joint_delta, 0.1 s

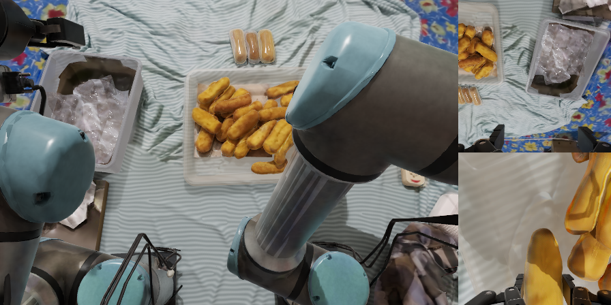R joints 65 -69 129 -150 -91 -5, 460 -277 21, -1 -2 -100, 33 94 -2, 48. L joints 73 -127 112 -104 -81 -16, 373 273 490, 50 2 -86, -3 100 0, 88. Camera 35 12 908, 34 -3 -94, -3 -100 2

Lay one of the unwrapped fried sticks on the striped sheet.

R502425479593500502499
